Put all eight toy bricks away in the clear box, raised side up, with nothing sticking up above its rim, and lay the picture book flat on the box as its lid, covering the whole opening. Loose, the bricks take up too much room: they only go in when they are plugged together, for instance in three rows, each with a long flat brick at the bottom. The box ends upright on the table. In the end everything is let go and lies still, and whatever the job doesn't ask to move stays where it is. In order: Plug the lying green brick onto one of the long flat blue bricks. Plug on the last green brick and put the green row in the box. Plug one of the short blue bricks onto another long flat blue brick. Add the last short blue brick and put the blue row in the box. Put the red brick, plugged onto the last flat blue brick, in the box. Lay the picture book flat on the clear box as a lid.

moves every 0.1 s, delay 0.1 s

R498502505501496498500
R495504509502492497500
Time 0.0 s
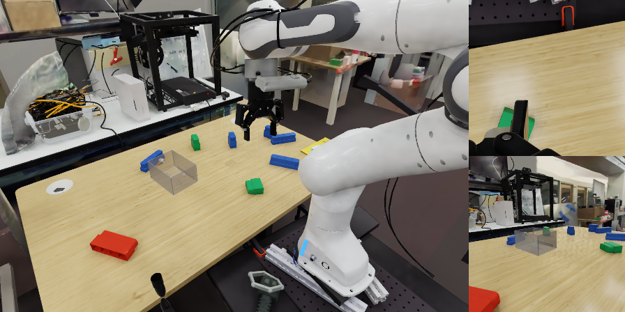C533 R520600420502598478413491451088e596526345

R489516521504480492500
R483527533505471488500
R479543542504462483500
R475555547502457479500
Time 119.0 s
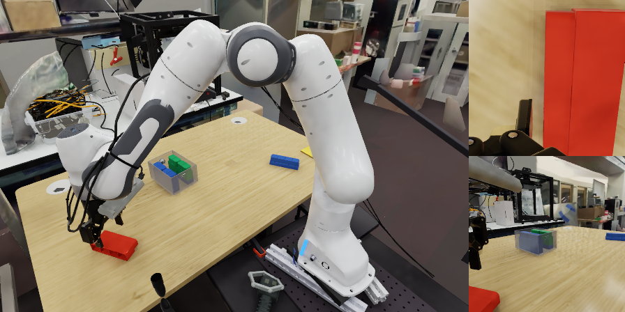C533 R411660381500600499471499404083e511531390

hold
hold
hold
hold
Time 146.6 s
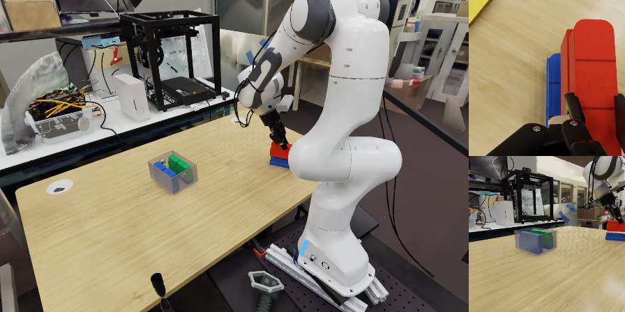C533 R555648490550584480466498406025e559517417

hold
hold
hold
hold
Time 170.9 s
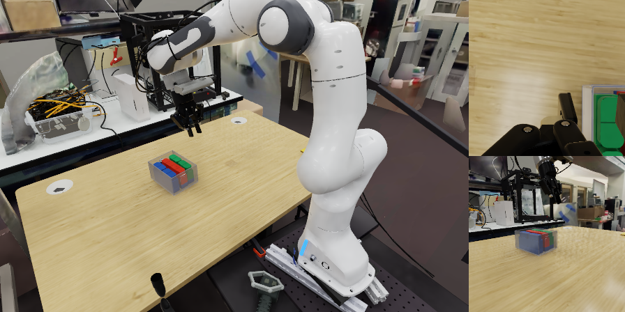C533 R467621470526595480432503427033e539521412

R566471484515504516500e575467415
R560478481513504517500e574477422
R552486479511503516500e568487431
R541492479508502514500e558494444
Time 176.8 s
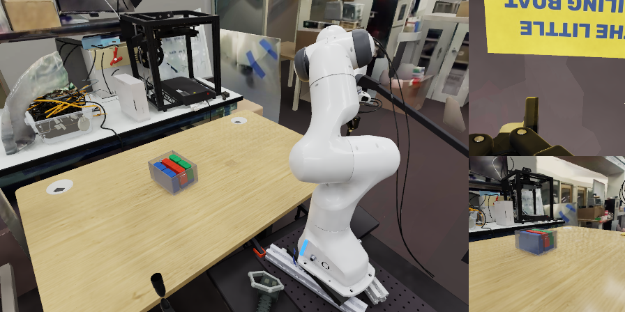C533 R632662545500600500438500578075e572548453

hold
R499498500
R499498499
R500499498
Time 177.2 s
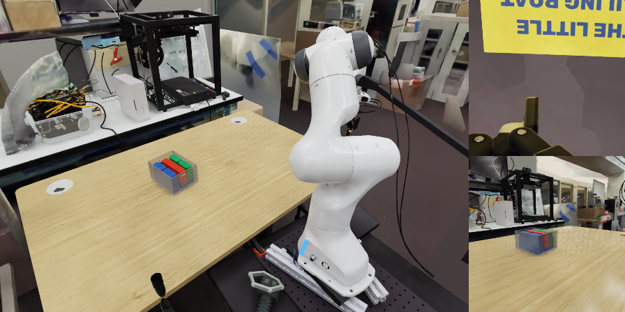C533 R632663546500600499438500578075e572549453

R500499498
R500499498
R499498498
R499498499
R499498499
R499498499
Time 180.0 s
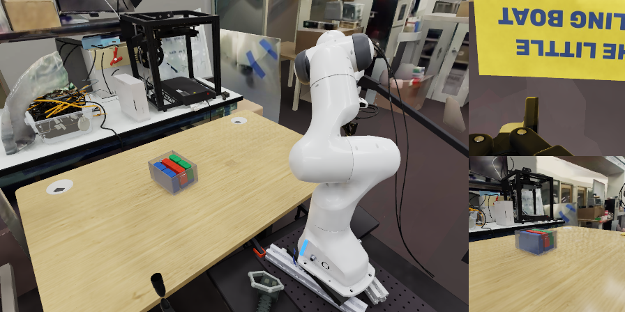C533 R630670544499600498437501578075e573551454

R505516508
R505511509
R505509509
R505508509
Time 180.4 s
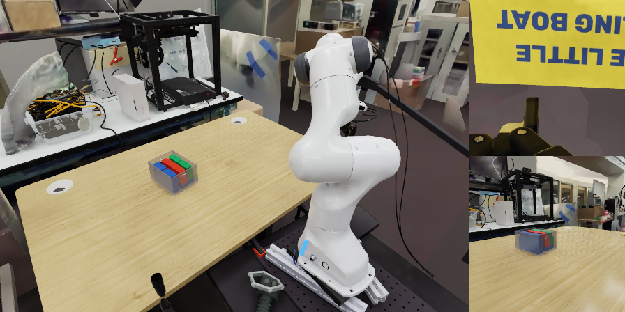C533 R630673543500600497437502578075e573553455

R505508509
R505508509
R505508509
R503507507
R501504505
R496501500501498500500
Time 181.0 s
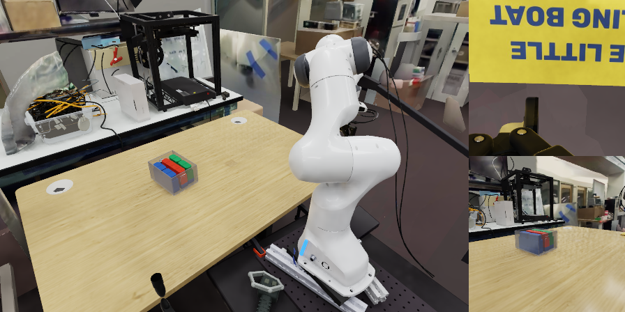C533 R630674544500600499438501579075e573554456

R491499496
R486498493501496500500
R482497489500495500500
R479495486500495501500
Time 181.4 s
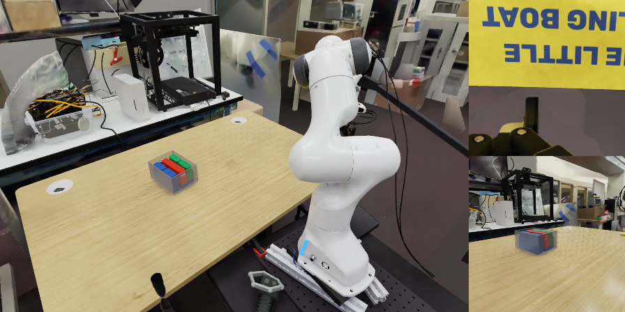C533 R629676545500600499438501578075e572554456

R477493484500494501500
R477491482500494501500
R476490480500493501500
R476491479500493501500
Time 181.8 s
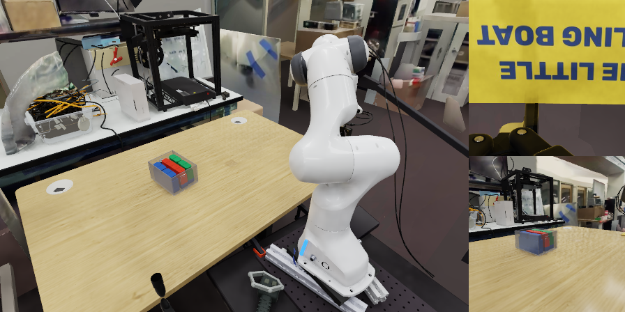C533 R625676543500600499435501576075e570552455

R476491479500493501500
R476491478500493501500
R476492478500493501500
R477492477499493501500
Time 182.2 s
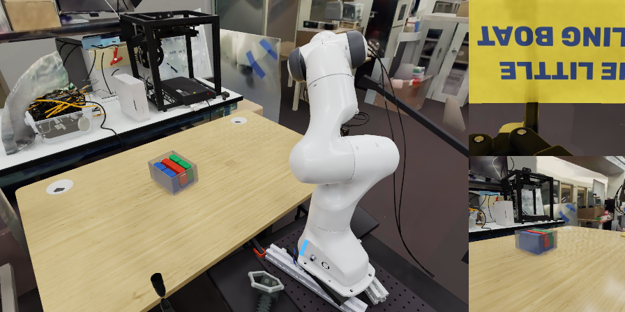C533 R620676540500600500432500573075e567548453

R477492477499493500500
R478492477499493500500
R478492476499493500500
R479492476499493500500
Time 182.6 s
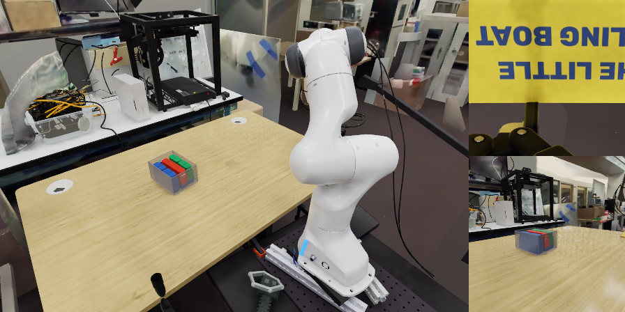C533 R614676537500600500429500570075e565545451

R479492475499493500500
R480493475500493500500
R480493475500492500500
R485493478499494500500
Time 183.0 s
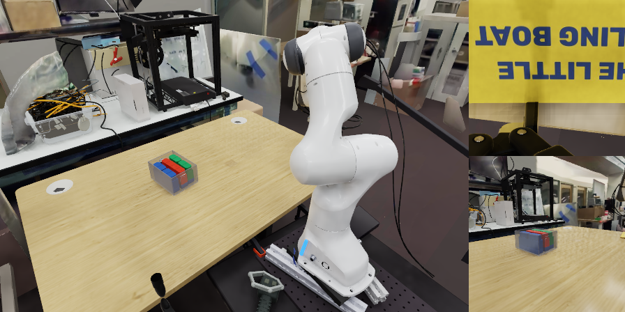C533 R609676534500600500426500567075e563542449

R489493481499495500500
R493493485499496500500
R496493487499496500500
R496493489499497500500
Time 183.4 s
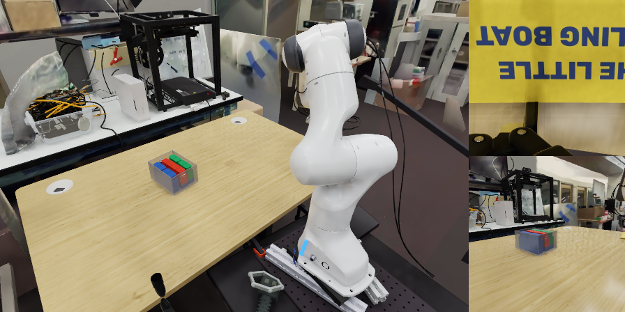C533 R607675532500600500424500565075e562540447

R496493489499497500500
R496494491
R497495493
R499497496
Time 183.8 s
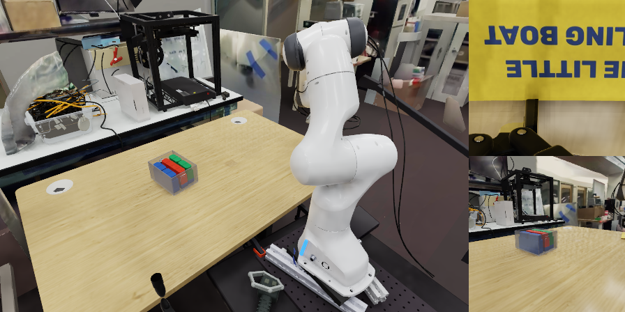C533 R606674530500600499423500564075e562539446

hold
R502501501
R502501502
R502501502
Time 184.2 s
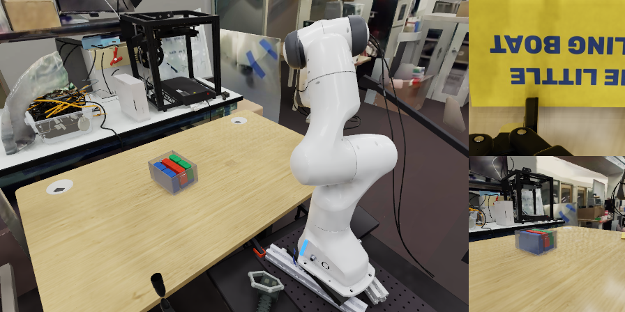C533 R606673528499600499423500563075e562537445

R502501502
R502502502
R502502502
R502502502
R502502502
R502502502
R502502502
R501502502
R501502502
R501501502
R500500502
R500500502
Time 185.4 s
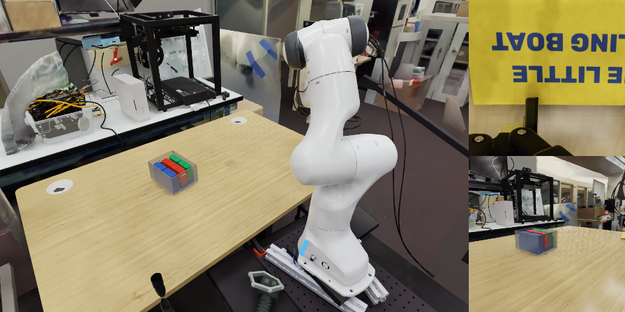C533 R606674528500600499423500563075e562538445

R495500497500499500500
R490501493500498500500
R486501489500496500500
R483501484500495500500
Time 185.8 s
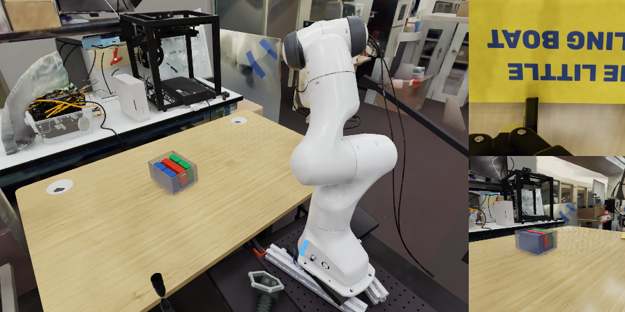C533 R606674529500600500422500563075e562538445

R481501479500495501500
R478501475499495501500
R477502472499494502500
R476502470498494502500
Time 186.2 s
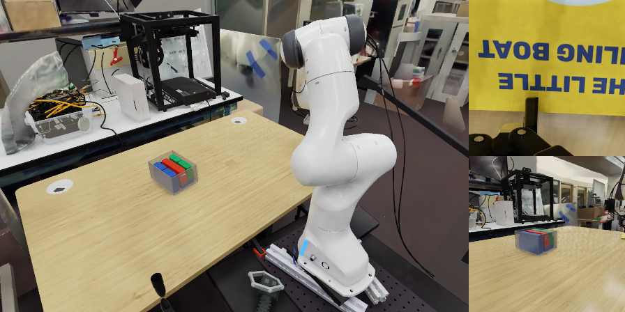C533 R603674528501600501420501560075e560537444

R476502469498494502500
R500500500500500500500
hold
R503500502
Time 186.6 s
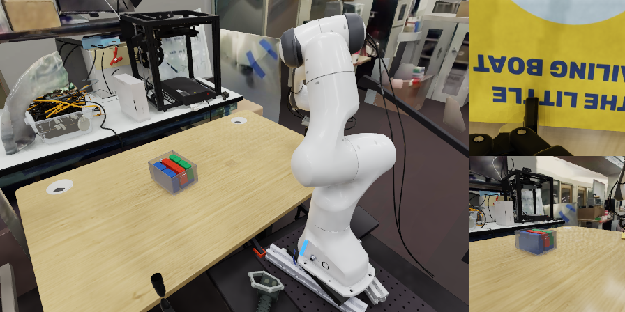C533 R601674527502600501418501558075e559536443

R502500500
hold
hold
hold
hold
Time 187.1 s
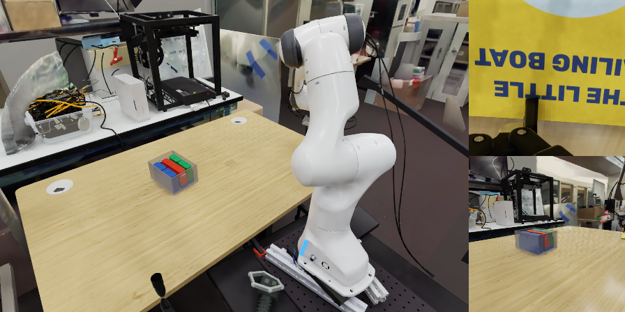C533 R602674528502600501419501558075e559536444

hold
R498500500
R497500500
R498500500
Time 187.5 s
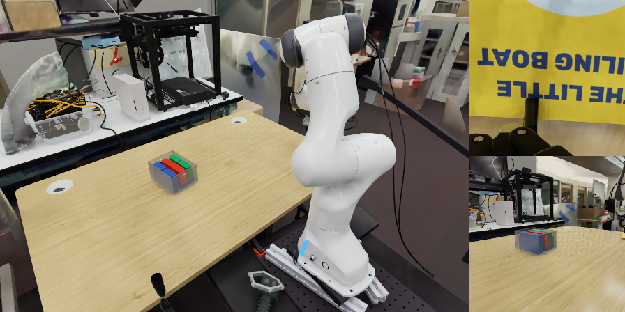C533 R602674528502600501419501559075e559536444

R498500499
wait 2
R499496499
R499492499
R503486502
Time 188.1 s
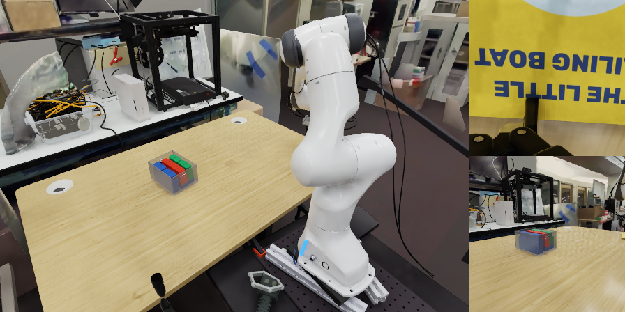C533 R602674528502600501419501559075e560536444

R508480505
R516481509500501502500
R522483512499502502500
R522493511499502502500
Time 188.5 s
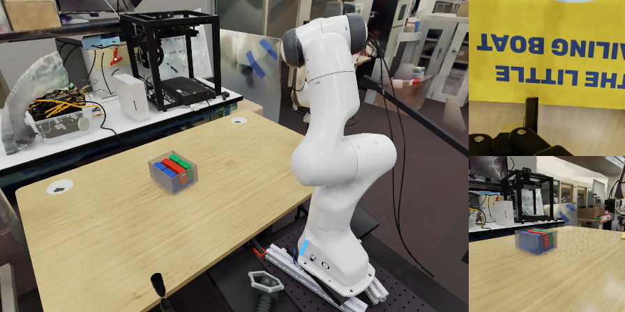C533 R603671530501600500419501559075e561536444

R519504510
R512514507
R506521506
R502518505
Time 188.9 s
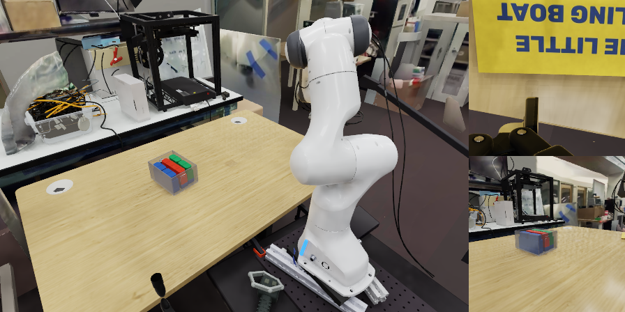C533 R608670531500600499421500562075e563538445

R501513506
R502507507
R502503507
R502501507
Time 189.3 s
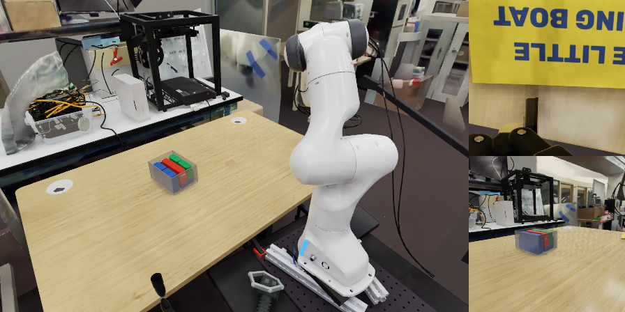C533 R608674531500600497421502561075e563540447

R502500507
R502501506
R502501506
R502501505
R503501504
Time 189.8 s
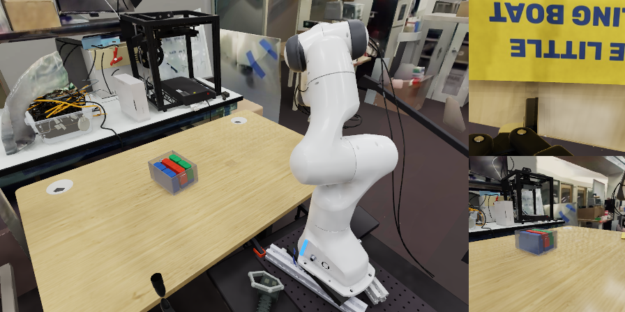C533 R608674532499600498421500561075e564540447

R502501502
R502500501
hold
hold
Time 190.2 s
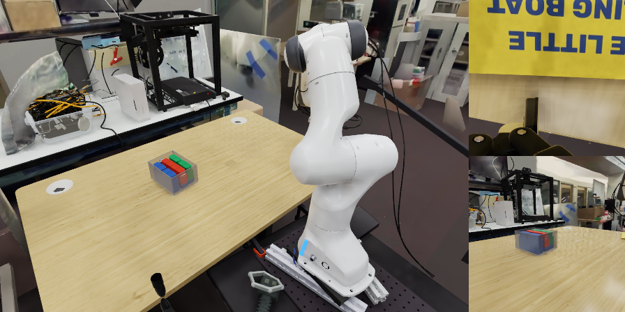C533 R609675533499600500420500560075e563541448

R499498498
R498498496
R494497492
R491497487
R487497483
R483496479500499500500
R481494476
